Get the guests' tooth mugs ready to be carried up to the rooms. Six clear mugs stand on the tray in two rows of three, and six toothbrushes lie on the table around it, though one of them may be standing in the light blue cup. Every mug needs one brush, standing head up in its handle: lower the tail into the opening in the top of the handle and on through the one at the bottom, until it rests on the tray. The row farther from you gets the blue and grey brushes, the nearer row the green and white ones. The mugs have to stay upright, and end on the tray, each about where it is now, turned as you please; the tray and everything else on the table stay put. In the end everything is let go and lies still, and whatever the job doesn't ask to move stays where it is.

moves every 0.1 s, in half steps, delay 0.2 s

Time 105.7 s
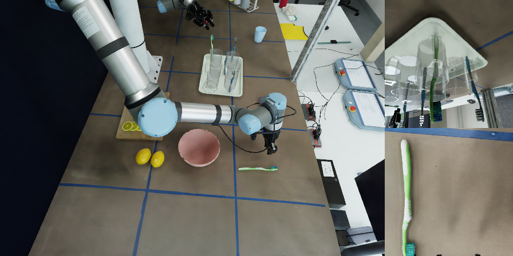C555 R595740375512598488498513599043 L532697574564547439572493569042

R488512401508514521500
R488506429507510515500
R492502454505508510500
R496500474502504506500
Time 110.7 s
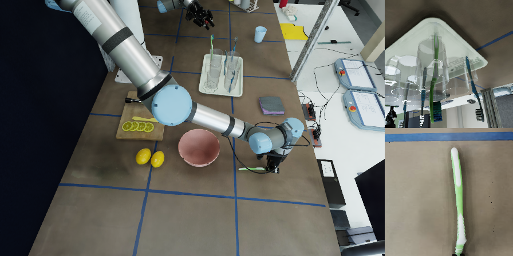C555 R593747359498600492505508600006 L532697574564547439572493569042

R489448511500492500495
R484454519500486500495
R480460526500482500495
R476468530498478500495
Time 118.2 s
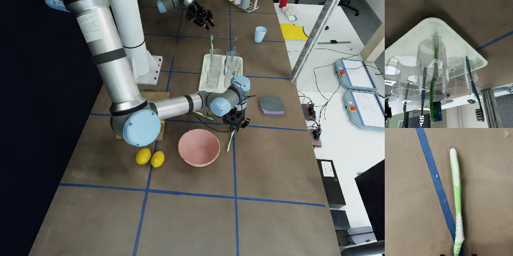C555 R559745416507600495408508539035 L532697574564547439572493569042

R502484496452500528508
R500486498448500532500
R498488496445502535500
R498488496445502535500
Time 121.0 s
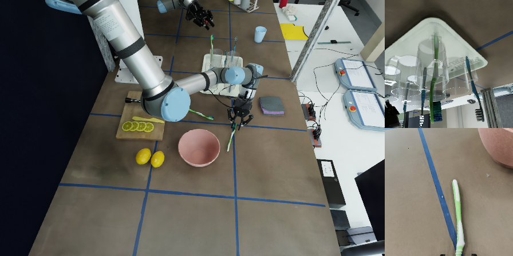C555 R560743415480585451407500538034 L532697574564547439572493569042

R502508502
R502506502
R500506502500502500484
R500506502500502500484
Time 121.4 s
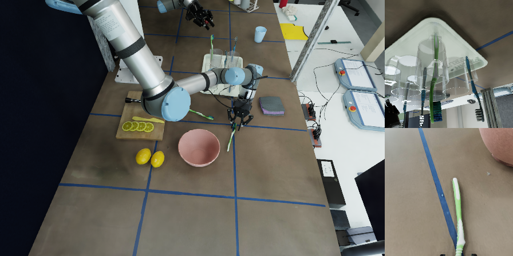C555 R560744415480585451407500538034 L532697574564547439572493569042

R500506502500500500484
R500506502
R500508502
R500508502
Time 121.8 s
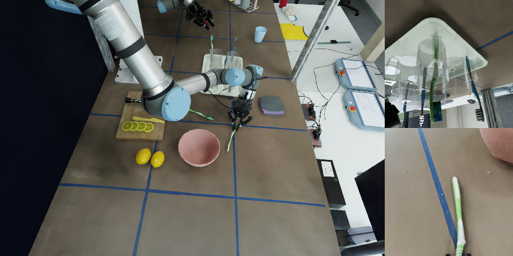C555 R560745415480585451408500538018 L532697574564547439572493569042

R500508502
R500508502
R500506502
R500504502500500500482
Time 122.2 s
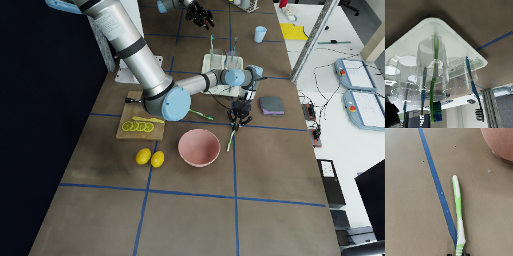C555 R560746415480585451407500538018 L532697574564547439572493569042

R502502502500500500482
R502502502500500500482
hold
R500500502500500500495
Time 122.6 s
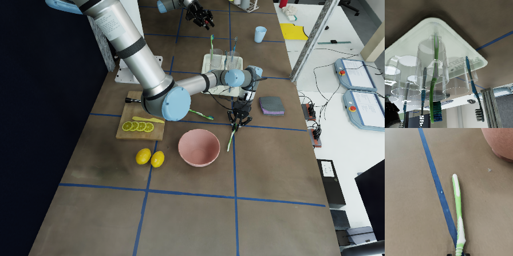C555 R560746416480585451407500538006 L532697574564547439572493569042

R500500500500500500495
R500500500500500500495
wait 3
R500478500
R500456500
R498432506502500498495
R498416506502502496495
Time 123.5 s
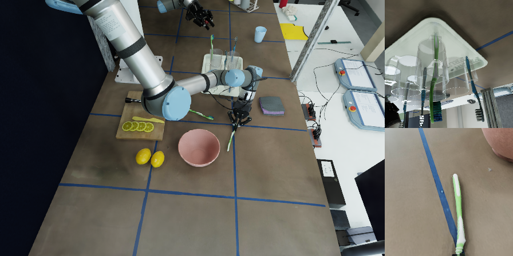C555 R560746416480585451407500538006 L532697574564547439572493569042

R492408521505504490495
R487404535509504485495
R481402558516508477495
R474400574520508470495
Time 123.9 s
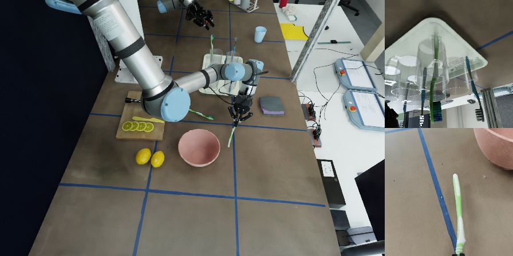C555 R559736418482586452408501538006 L532697574564547439572493569042

R468400597525512462495
R463398611528512456495
R458400628532514451495
R455400636536514449495
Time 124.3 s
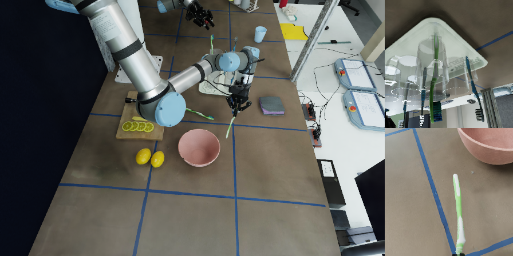C555 R557724428492591460410510542006 L532697574564547439572493569042

R453400638536514447495
R453400640536516445495
R453398642536516445495
R453398642536516445495
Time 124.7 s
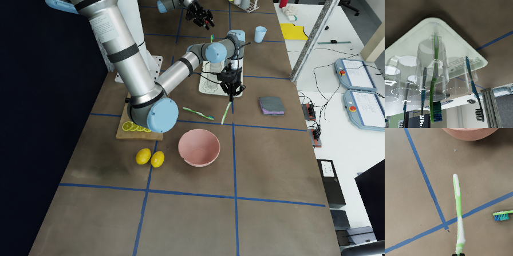C555 R551713445510596474416523550006 L532697574564547439572493569042

R453396642538516445495
R453396642538514445495
R453396642538514445495
R453396642538514445495
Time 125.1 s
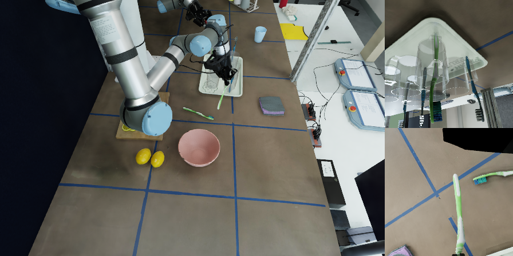C555 R546701462531594486426533559006 L532697574564547439572493569042

R453396642538516447495
R455396642538516447495
R455394640538516447495
R455394642538516445495
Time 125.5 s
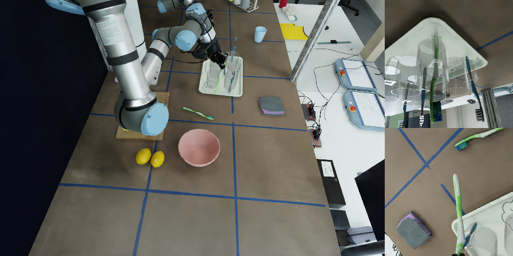C555 R541689479552586498438539568006 L532697574564547439572493569042

R465416607529512458495
R476440572520508470495
R485464541511504483495
R491480519505502492495
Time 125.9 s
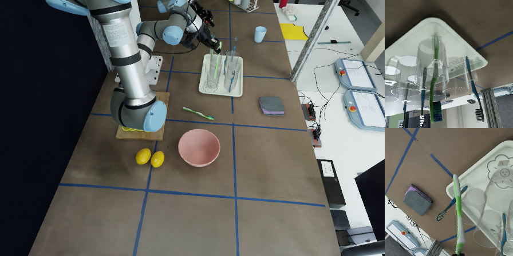C555 R536678495568573505451541577006 L532697574564547439572493569042

R497490508
R498494504
R500496502
hold
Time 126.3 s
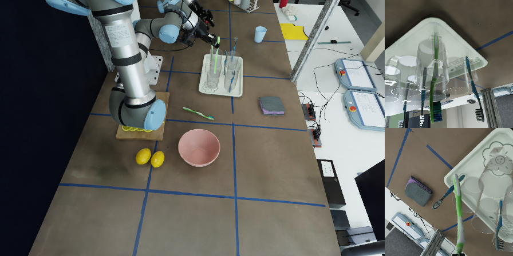C555 R535676497571571506453541578006 L532697574564547439572493569042

hold
hold
hold
hold
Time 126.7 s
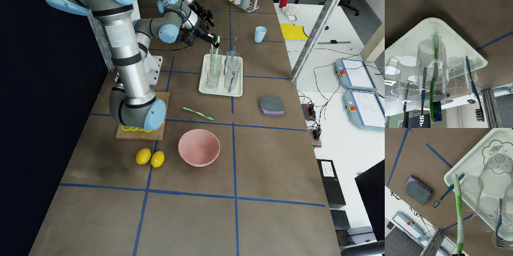C555 R535675497571570506453541578006 L532697574564547439572493569042

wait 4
R499504508504500498495
R497510532516504495495
R493520567531508489495
R484530600551514484495
R472538625567518481495
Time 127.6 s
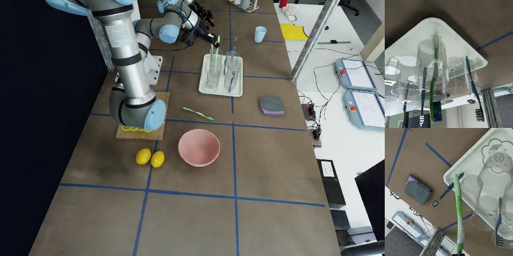C555 R535676499572569508454538580006 L532697574564547439572493569042

R461542632577522482495
R450542626581522483495
R447538607575522488495
R452530578561516491495
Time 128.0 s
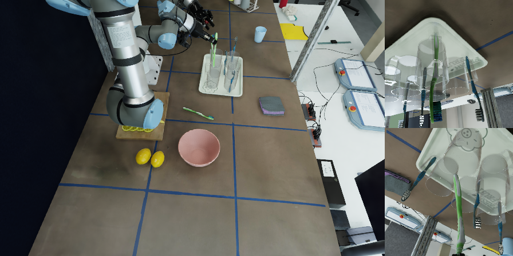C555 R532680514578559520463518591006 L532697574564547439572493569042

R466520549542512495495
R478512528526506498495
R487508513514504499495
R493504507506502500495
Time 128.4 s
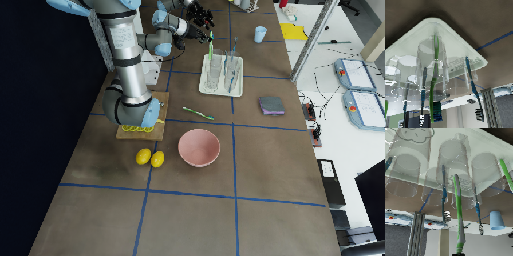C555 R527683523581551528469497595006 L532697574564547439572493569042

R494504502
R496502500
hold
hold
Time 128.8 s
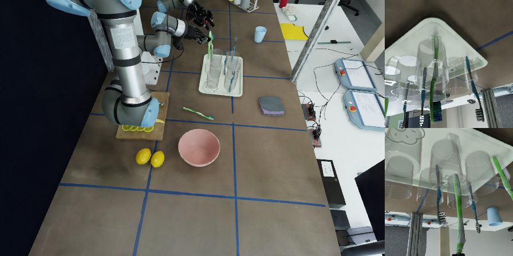C555 R526684524582550529470495595006 L532697574564547439572493569042

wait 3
R502512500
R502524500
R502536500
R502532500
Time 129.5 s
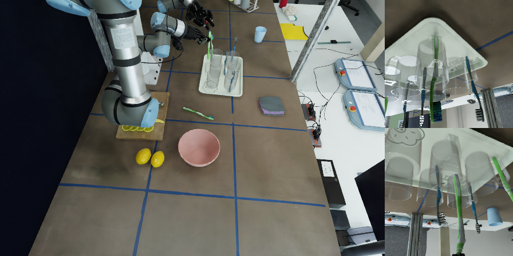C555 R526684524582550529470495595006 L532697574564547439572493569042

R500536500
R502540500
R502544500
R502548500
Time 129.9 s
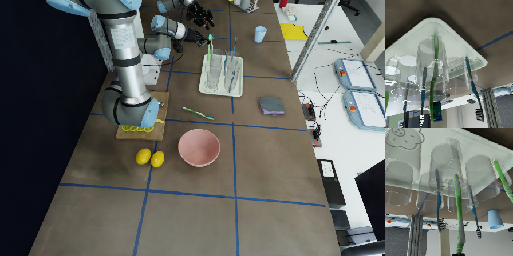C555 R526689524582550529470495595006 L532697574564547439572493569042

R502548500
R502550500
R502550500
R502550500
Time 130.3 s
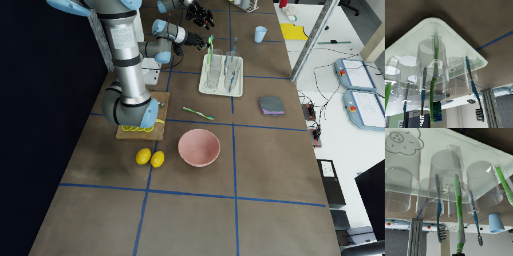C555 R527694524582550529470495595006 L532697574564547439572493569042

R502542500
R500538500
R500536500
R500534500
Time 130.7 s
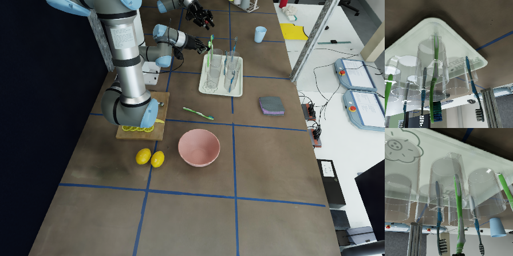C555 R527700524582550529470495595006 L532697574564547439572493569042

R502534502
R502532502
R502528502
R502526502
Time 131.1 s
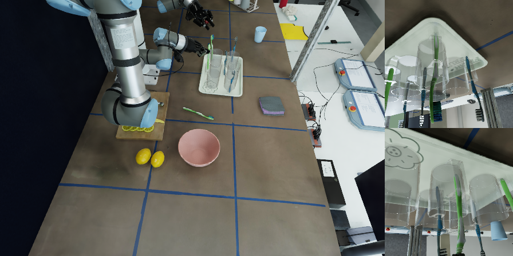C555 R527704523582550529470495595006 L532697574564547439572493569042

R502522502
R500520502
R500518502
R500516502
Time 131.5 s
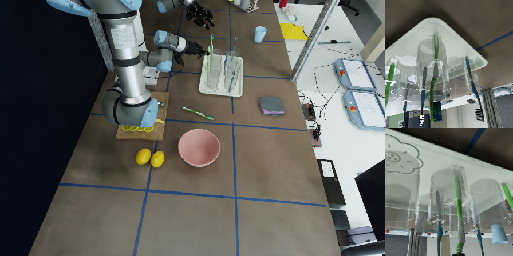C555 R527707523582550529470495595006 L532697574564547439572493569042

R500516502
R500514502
R502512502
R502510502
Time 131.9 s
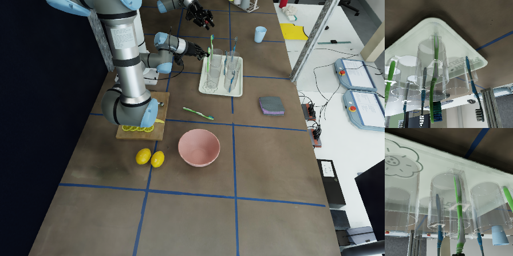C555 R527709523582550529470495595006 L532697574564547439572493569042

R502508502
R500508502
R500508502
R500508504
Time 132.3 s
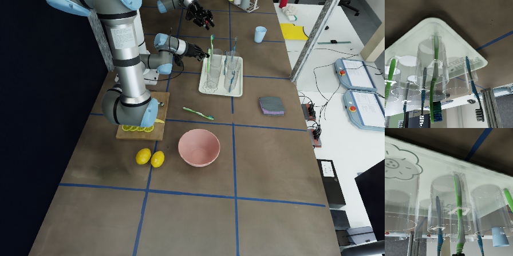C555 R527711523582550529470495595006 L532697574564547439572493569042

R500508504
R500508504
R502506502
R502506502
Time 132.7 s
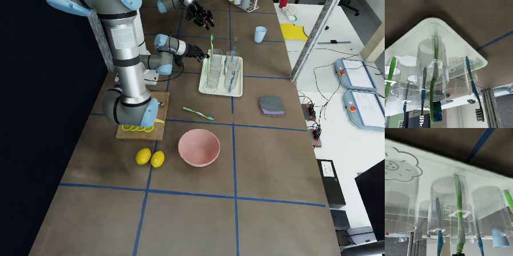C555 R527712523582550529470495595006 L532697574564547439572493569042

R502506502
R502506502
R500506502
R500504502
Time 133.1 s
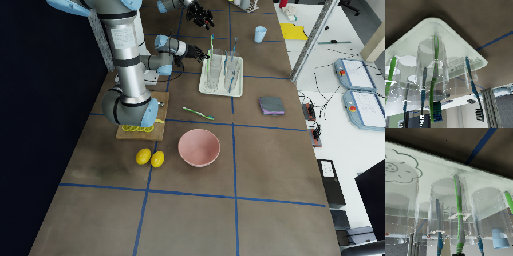C555 R527713523582550529470495595006 L532697574564547439572493569042

hold
hold
hold
hold
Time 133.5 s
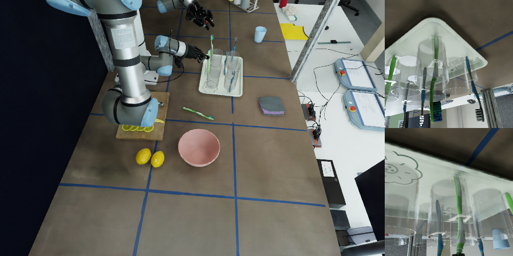C555 R527713524582550529470495595006 L532697574564547439572493569042

R500498502500500500537
R500498500500500500537
R498498500500500500537
R498498500500500500537
R477478492500500500523
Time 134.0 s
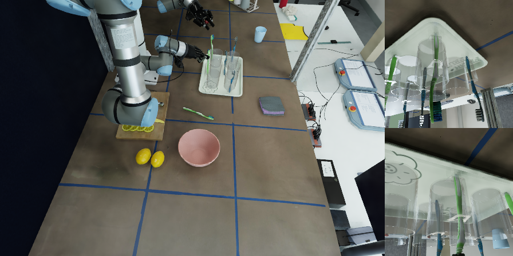C555 R527713524582550529470495595019 L532697574564547439572493569042

R459458483500500500508
R440442475
R427430470
R451420462498500506500
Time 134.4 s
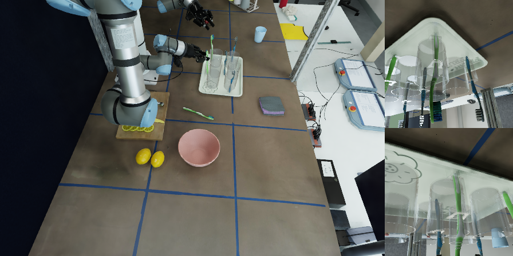C555 R524710523582550529470495595043 L532697574564547439572493569042

R476412456497500510500
R515406433494502523500
R543402412493504535500
R565400390491506543500
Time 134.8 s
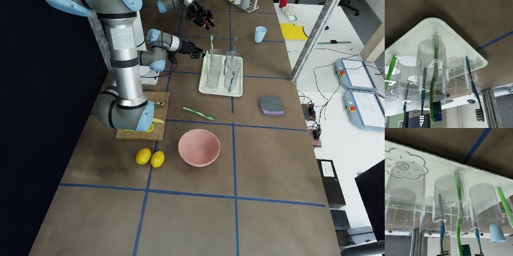C555 R519701519580552528470495595043 L532697574564547439572493569042

R576400377490506549500
R558424401493506539500
R560422397493506541500
R563420392493506543500
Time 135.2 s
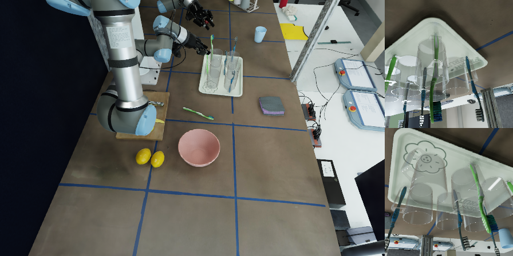C555 R527689506570567525473493596043 L532697574564547439572493569042

R551436416495506535500
R537452439496504524500
R519470464497502514500
R509484481498502506500
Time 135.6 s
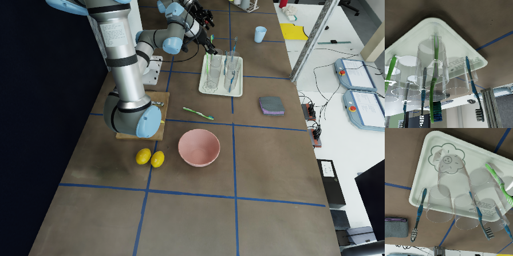C555 R533681495560577521476492597043 L532697574564547439572493569042

R505492492
R502496496
hold
hold
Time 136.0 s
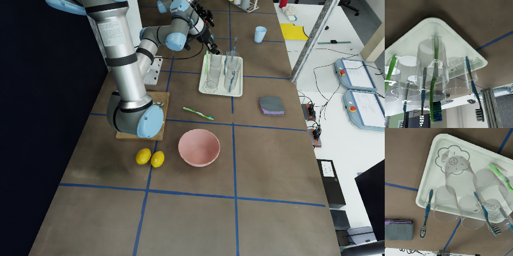C555 R535679493558579520477492597043 L532697574564547439572493569042

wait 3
R500510498500500502500
R501536490501502510500
R500574474500508522500
R500620452499516536500
R498660426500524550500
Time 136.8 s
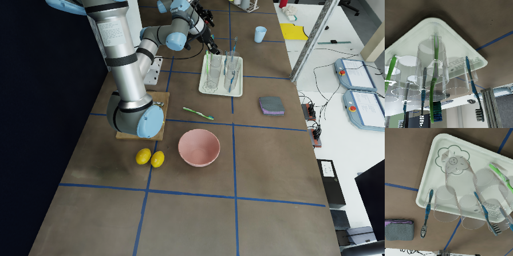C555 R534681493556580520478491597043 L532697574564547439572493569042

R492690398501534564500
R484710373502542574500
R474716350503552582500
R476666378503542564500
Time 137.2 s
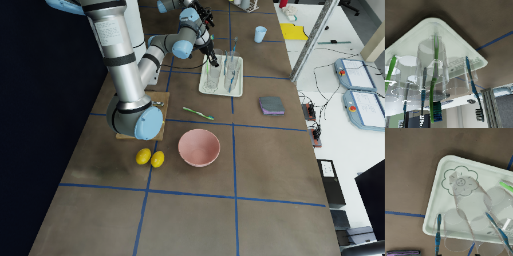C555 R534700484540591515491487599043 L532697574564547439572493569042

R467656366504550568500
R460644357506554570500
R453640343506562574500
R449628338506568576500
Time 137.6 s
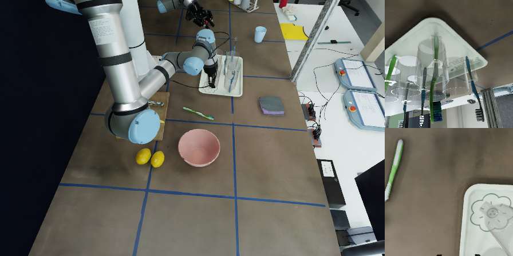C555 R531722468514598511514487598043 L532697574564547439572493569042

R447608344508568574500
R450584360507564566500
R458562383507554556500
R469542414505542542500
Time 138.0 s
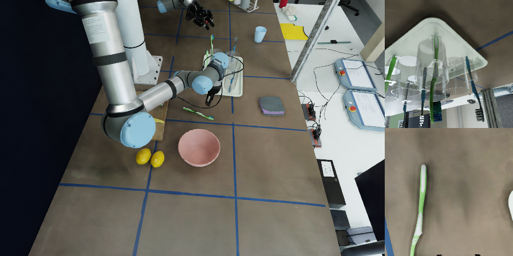C555 R525737449487598514543493590043 L532697574564547439572493569042

R479524443504528526500
R487514467501516516500
R492506481501508508500
R497504490
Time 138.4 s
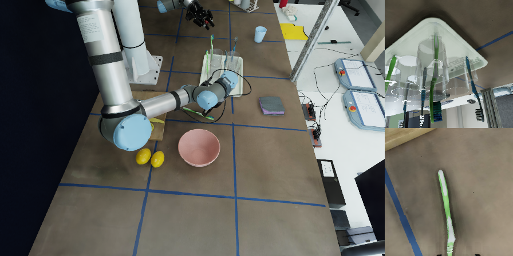C555 R521741440474595519558499582043 L532697574564547439572493569042

R497502492
R500502494
R500502496
hold
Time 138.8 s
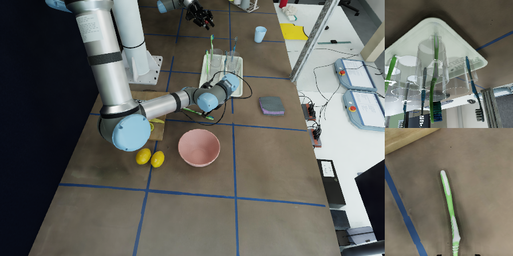C555 R521742439473594520559500581043 L532697574564547439572493569042

hold
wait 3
R500500502500500500495
R500502502500500500495
R500504502500500500495
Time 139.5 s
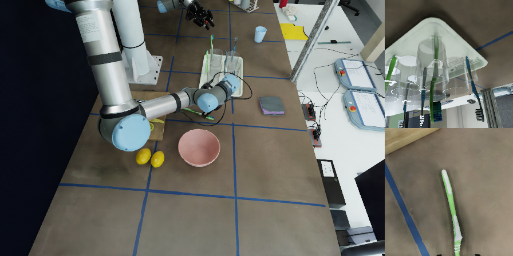C555 R521742438472594520559500581043 L532697574564547439572493569042

R500506502
R500508504
R498510504
R498510504
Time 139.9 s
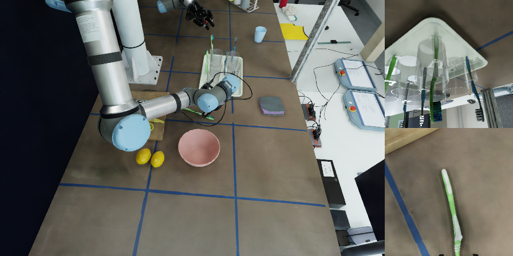C555 R521742438472594520559500580038 L532697574564547439572493569042

R498510502
R498510502
R498508502
R498508502
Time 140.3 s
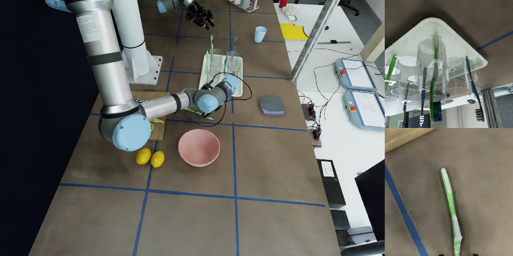C555 R521744438472594520559500580038 L532697574564547439572493569042

R498506502
R500508502500500500484
R500508502500500500484
R500508502500500500484
